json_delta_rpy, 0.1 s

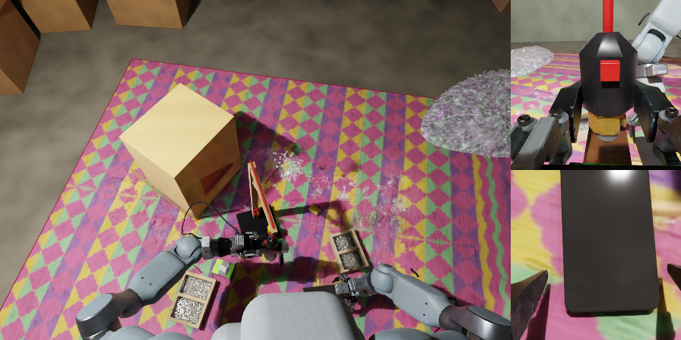R 229 -260 15, -4 42 -90, 100 7 -1, 101. L 368 -1 336, 4 -100 -1, -100 -4 -1, 38. Camera 42 43 1476, 48 0 -88, -3 -100 -2

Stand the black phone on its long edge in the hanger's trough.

{"right": {"position": {"x": -0.1, "y": 1.3, "z": -2.6}, "grip": 1.00}, "left": {"grip": 0.00}}
